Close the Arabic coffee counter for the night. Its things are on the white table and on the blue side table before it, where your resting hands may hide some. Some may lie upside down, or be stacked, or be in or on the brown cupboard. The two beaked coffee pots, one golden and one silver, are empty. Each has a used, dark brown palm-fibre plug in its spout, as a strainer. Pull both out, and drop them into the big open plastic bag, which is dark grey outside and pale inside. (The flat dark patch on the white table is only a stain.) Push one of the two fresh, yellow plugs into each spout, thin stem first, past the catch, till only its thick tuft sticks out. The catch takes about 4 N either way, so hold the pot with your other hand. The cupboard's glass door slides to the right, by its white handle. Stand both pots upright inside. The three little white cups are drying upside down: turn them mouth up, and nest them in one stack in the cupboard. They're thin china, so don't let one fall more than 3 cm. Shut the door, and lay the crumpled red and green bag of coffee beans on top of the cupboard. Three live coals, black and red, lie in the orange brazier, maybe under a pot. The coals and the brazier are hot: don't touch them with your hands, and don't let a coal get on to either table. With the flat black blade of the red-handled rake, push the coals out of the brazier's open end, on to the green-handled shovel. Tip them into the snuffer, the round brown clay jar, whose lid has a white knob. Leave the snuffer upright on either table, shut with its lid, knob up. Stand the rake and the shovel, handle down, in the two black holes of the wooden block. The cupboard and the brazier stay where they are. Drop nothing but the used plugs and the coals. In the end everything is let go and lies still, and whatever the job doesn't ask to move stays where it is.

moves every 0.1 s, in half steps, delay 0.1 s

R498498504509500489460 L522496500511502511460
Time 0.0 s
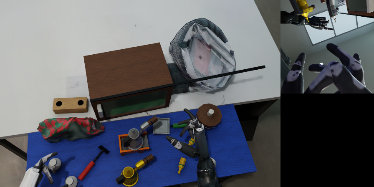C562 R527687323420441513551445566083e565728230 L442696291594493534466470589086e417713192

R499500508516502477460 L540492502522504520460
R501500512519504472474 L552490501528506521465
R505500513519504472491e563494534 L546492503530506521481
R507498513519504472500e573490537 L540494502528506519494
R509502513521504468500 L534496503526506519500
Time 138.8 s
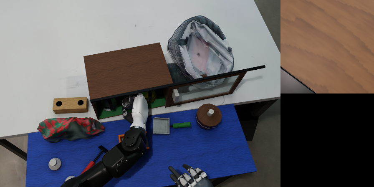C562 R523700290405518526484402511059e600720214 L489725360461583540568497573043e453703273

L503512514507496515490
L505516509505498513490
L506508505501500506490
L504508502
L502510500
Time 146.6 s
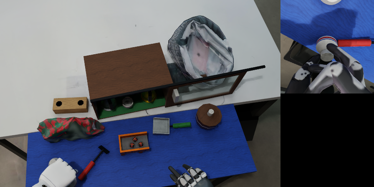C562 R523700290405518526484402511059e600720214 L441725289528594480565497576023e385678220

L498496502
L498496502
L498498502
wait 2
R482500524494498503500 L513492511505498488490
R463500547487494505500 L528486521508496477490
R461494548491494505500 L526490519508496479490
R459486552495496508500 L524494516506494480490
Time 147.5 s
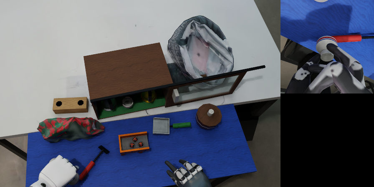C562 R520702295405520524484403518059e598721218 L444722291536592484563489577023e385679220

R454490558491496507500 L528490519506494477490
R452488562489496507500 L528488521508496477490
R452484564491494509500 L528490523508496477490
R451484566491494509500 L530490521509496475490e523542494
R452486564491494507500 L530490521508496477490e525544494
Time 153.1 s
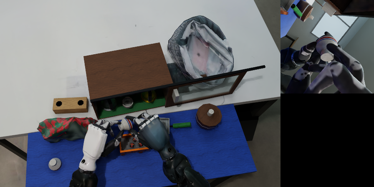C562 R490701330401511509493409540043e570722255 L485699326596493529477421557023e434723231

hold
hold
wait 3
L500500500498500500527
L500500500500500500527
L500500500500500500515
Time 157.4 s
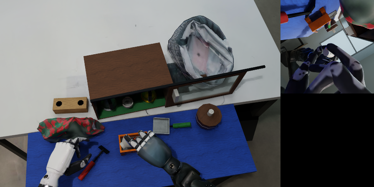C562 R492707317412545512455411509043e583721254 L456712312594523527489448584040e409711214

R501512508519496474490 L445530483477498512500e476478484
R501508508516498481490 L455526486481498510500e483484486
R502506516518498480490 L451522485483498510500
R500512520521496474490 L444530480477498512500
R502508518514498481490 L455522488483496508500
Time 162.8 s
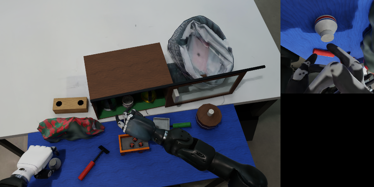C562 R488718344455579542411462475059e580704282 L427724304560580500514489598040e396697219

R492498495484508521500 L477510506492502517500
R490496503480512524500 L481516504492502519500
R490500501486508517500 L492510503495502512500e507506515
R488500501489504511500 Le509510507
R487494507491504511500 L504498504
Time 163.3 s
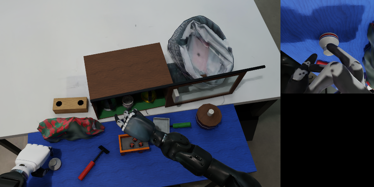C562 R487718343446576535416447487059e577708278 L422727305549587494517497599040e395696222

R487488511493504509500 L502498502
R487490511493504509500
R489490511493504509500
R489488511493504509500
R489488509495502508500
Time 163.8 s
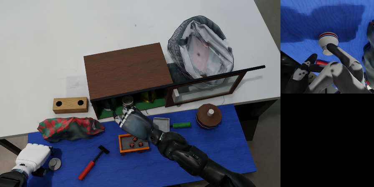C562 R485717345441575532420440494059e574709277 L422727305549587494517497599040e396697222

R493490505
R498492504
R500494504
R500494504
R500494504
R500494502
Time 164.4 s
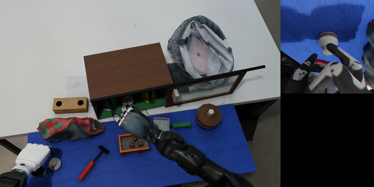C562 R484717345440574531421438495059e572709277 L422727305549587494517497599040e396697222

hold
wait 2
L506512501
L510524501
L514528499
L513528495
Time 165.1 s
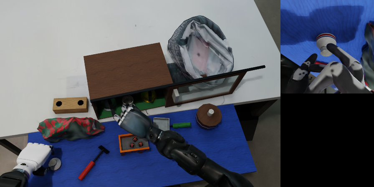C562 R484716345440574531422438496059e572709278 L422728306549587496516496599040e397698222

L509518495498500498472
L504510496498500498472e510512497
L502504498500500500490e508510499
L502506496498500500491
L500506496498500500491
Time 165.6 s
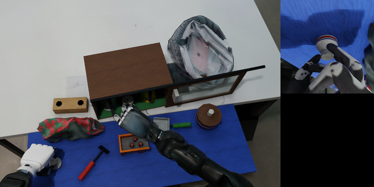C562 R484716345440574531422438496059e572709278 L424730306549587495517496598023e399700222

L500492496
L500478498
L500464500
L498454504
L495464508
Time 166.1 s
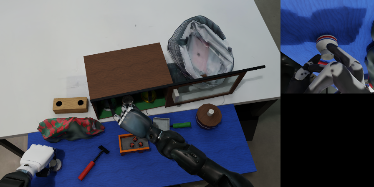C562 R484716345440574531422438496059e572709278 L425728305549587493517498598023e398699223

L497482506
L500494502
L500496502
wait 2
R514498499489502509500 L524494498511498487490
R528494497476504518500 L551492497520496476490
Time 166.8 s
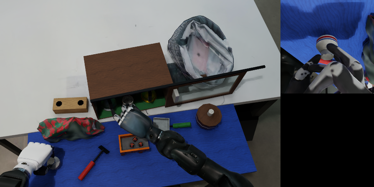C562 R484715346438572529424435498059e573709277 L425723306551586497517494598023e399700222

R535494493472506521500 L563498494521496470490
R539504492470506519500 L565500492521496468490
R537504492470506521500 L561496494523494468490e572570465
R537504494472506521500 L561494494521494468490e584572466
R537504492472506521500 L566494499521492466490
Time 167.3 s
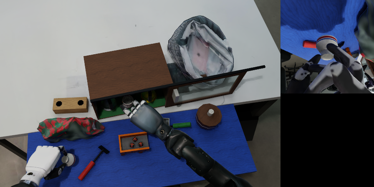C562 R491712345425564517438423517059e576711274 L438720306569571514509473596023e408710216

R537504492470506519500 L562490504523492468490
R537502492470504519500 L561492510521492468490
R537500494472506521500 L559492514519490468490e596550489
R537500494472506521500 L562486522519490468490e604546500
R535502491470506521500 L565480531521490466490
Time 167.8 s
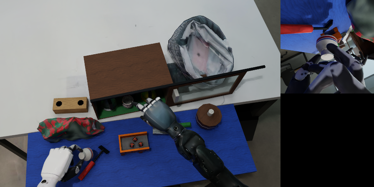C562 R499709344414550505456420540059e579714269 L453716309583546531492455589023e428722212

R503500474474504518500 L565478539521490468490
R466498454476500516500 L562478540519490470490
R460498458485496513500 L547484529512496479490
R454494453484496515500 L545482531512496481490
R456494453483498514500 L543478534514494481490e570508527
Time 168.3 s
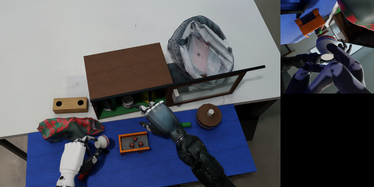C562 R498707339407538499468424556059e576718263 L465711317588520543473446580023e448728215

R457492451483496514500 L547478533512496479490e572506527
R468496463489496511500 L534484523508498485490
R476500478493498507500 L526486519507498489490
R481506486493500505500 L522486518507496491490
R483504490494500503500 L524488516507498491490
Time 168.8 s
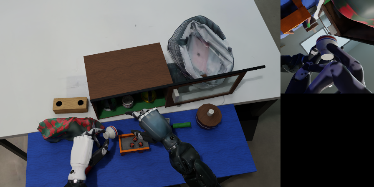C562 R491706332405529495474427563059e570720259 L472708323588505547463444575023e458729220

R485504490 L521490514505498492490
R487504493496498502500 L517492512505498494490
R489504493 L515490512505498494490
R491504493496500502500 L515492510503500494490
R489504493 L515492510504500496490
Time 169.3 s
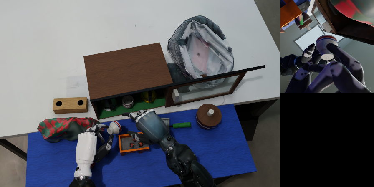C562 R489706330404527494476428565059e568721258 L476706326587499549458444572023e463729222

R489506491496500502500 L513492509504498496490e499500506
R493504493 L512494505e496500504
R496504496 L508498503
R498504498
R498504498
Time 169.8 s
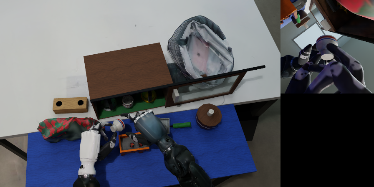C562 R487706330404526494477429567059e567721258 L478704327587496549457444571023e464729223

R498504498
R498504498
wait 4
R492500501504498500500
R486500503504496498500
R483500504504496498500
R483494506506496499500
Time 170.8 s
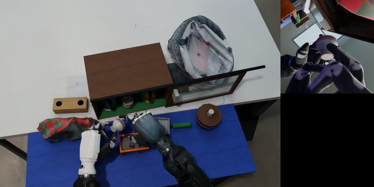C562 R486708329404527492475430567059e566721258 L478704327587496550457443570023e464729223

R489492505506498501500
R489494505
R487500505
R487500505
R492496503502500500465
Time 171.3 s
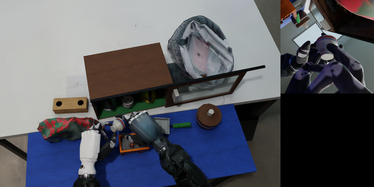C562 R483709330404527492474429565059e565721259 L478704327587496550457443570023e464729223

R496492502502500500465
R498494500502498500485
R498498500500498500488
R498498500500498500488
R498498498500500500488
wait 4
L500500500500500500527
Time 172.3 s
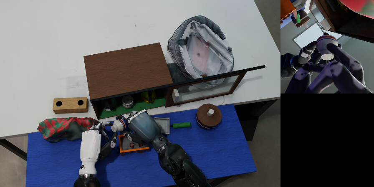C562 R482708331404527492474428565043e564720259 L479704327587496549457443571023e464729223

L500500500500500500527
L500500500500500500515
R504498504 L500502500500500500505
R504498504
hold
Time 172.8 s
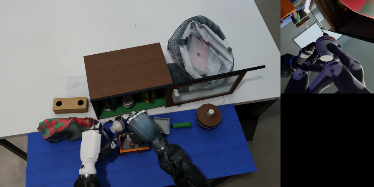C562 R482708330404528492474428564043e564720259 L479704327587496549457443571041e464729223

hold
L491500491
L483500484
L481500486
L485502486
L489500487
L487500487
L487502489
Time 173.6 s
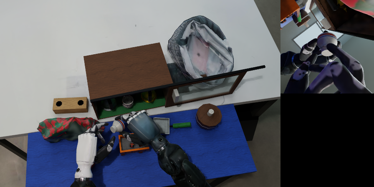C562 R482708330404528492474428564043e564720259 L475704324587495550457444570041e462729220

L487502489
L491502489
L495500493
L498500496
hold
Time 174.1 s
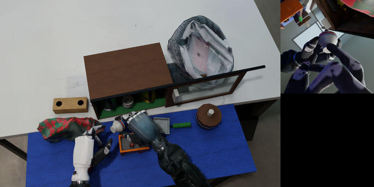C562 R482708330404528492474428564043e564721259 L473704323587496550457444570041e461729218

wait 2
R507504489513504491490 L488500479
R514508477524508482490 L478498462
R517510474526508480490 L465500444
R522514484526510480490 L462502436
R517510492517508488490 L472504455
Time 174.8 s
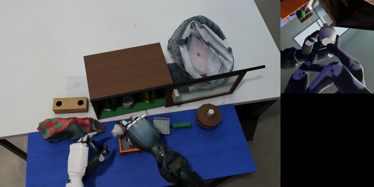C562 R483708327408539502468422553043e566722257 L469703315587495549457444570041e458729212

R515508493517506488490 L476506459
R515506493526506482490 L476500455
R515508495528506479490 L481502468
R516510500526506478490 L491506487
R516506506528506477490
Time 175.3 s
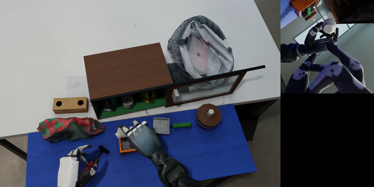C562 R486710326416551516458418538043e569722255 L464703306586496550456444570041e455729203

R513504507528506477490e508500499
R513502511528504477490e508498501
R509504509526502476490
R509504513527502475490
R509502515529500475490
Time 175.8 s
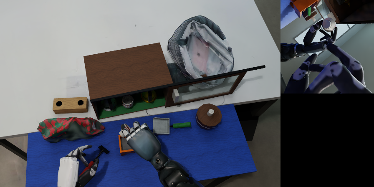C562 R490711328429561534442421520043e572722256 L464704306587496550457444571041e455729202

R510498523529500475490
R509500527529500475490
R507498531529500473490
R505498533527498473490
R502496540527498473490
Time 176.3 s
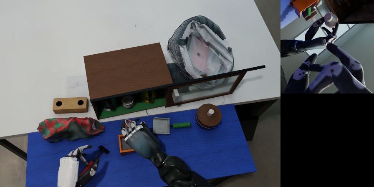C562 R491712333443566550425434502043e575719262 L464704306587496550457444571041e455729202

R501498546529496471490
R499500552527496471490
R500498558527496471490
R496496564527494471490
R493496568527494471490
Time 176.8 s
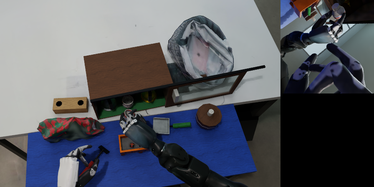C562 R491714345459565564410458486043e575711273 L464704306587496550457444571041e455729202

R491496569525494470490
R489496569523492470490
R488494565523490470490
R488492557523490470490
R490486537516494481490
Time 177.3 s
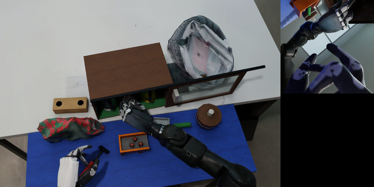C562 R490717360472562573404488474043e572703284 L464704306587496550457444571041e455729202

R492490523512494485490
R492502517514490479490
R497512512510494485490
R499510508
R494512499
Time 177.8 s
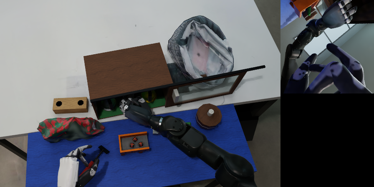C562 R490718365476559577405501470043e569698289 L464704306587496550457444571041e455729202

R494516497
R494512495
R494512495e489512489
R494512495e487514489
R496520496
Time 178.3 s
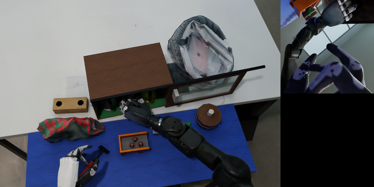C562 R489720365476558578405502469043e568699288 L464704306587496550457444571041e455729202

R495516493498500502525
R496506496498500502525
R496504496498500500513
hold
hold
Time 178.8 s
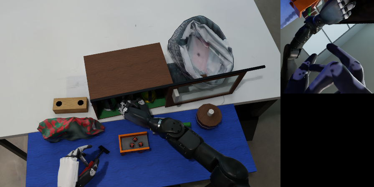C562 R489722364476559577405501469059e567700287 L464704306587496550457444571041e455729202

hold
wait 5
R505484490 L489502505494498516514
R512468481 L481506510489496531514
R533462467504496502467 L475502514490496535508
R560472464506494505467 L477500512491498533500
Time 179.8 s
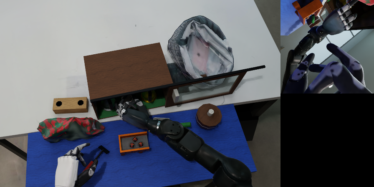C562 R488718360474559577405500468052e570701286 L461705307585510551463442573052e452728204

R559492476504496502486 L485498509494500521500
R564496478 L487496509496500518500e500502522
R569484473500498500500 L485502509494498521500e506502525
R577478469 L483498510494496523500
R560492486 L491496507499498514500
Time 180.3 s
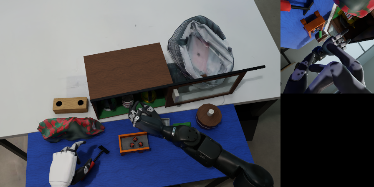C562 R501711351468556577407498463030e587701282 L457707309579534550476441577053e447728210

R559490488 L491496507499500514500
R564478482 L487502507494498520500e500500522
R572468479498500498500 L485502509492498523500e499500528
R555484489 L493496507497500514500
R558482500498504496500 L491494507498500516500
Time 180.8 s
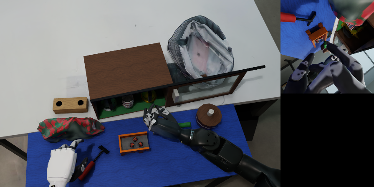C562 R512706347468557576407498463030e599699278 L455708310574547549484442580053e445728214

R566474501494504495500 L485500509494498521500
R572464501494504495500 L485500509494498523500e491496525
R576472522497506494500 L485500511493498527500e489496531
R571482535497506494500 L483500512491498529500
R553490531496506496500 L491498509494500521500
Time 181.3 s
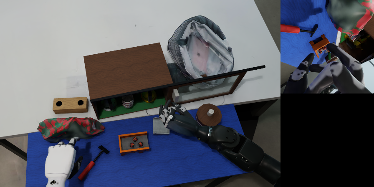C562 R525701348472561574406497466030e610692276 L450709311561564547493445583053e443727219

R537494534496506496500 L489496509496500522500
R527500533494504495500 L487502509494500523500
R523500532494504497500 L489500509494500521500
R516494524 L493498507497500514500
R507494511 L491500509494500518500
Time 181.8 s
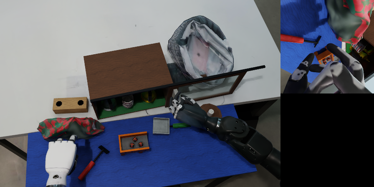C562 R533702355477566572404498471030e612689278 L447710313548576543502450586053e439726224

R504494504 L485504509492498523500
R502496502 L487500511494500523500
R502496502 L493500507497500514500
R500496502 L491500505497500514500
R500494500 L489504505494498518500
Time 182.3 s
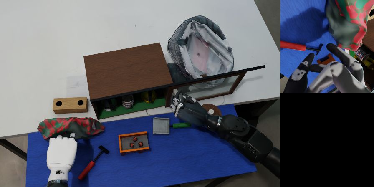C562 R534701356477566572404498471030e612688278 L444710314534585540509455589053e436724228

Re506488505 L487504509494498520500
Re506488505 L491502509494500518500
R502498502 L495500506497500510500
hold
hold
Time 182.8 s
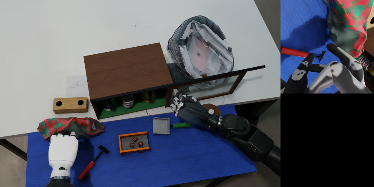C562 R534701356476566572405498470030e613687279 L443711315524590537513460591053e435723230

hold
hold
hold
R497514508
R492526515
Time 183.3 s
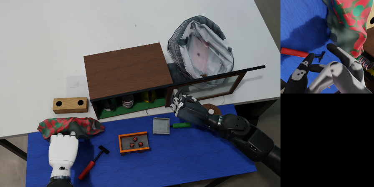C562 R534701357477565572404498471030e612687279 L443711316524590537513460591053e435723231

R488528515
R483524508
R488512503498498500471
R490506499498498498471
R494500497500498500491
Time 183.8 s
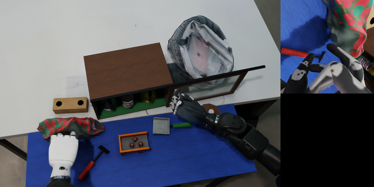C562 R533705360478566572404498472013e610689280 L443711316524590537513460591053e435723231

R496500498500498500490
R496500498500498500490
R475502493
R451502489
R429502485
R418500480
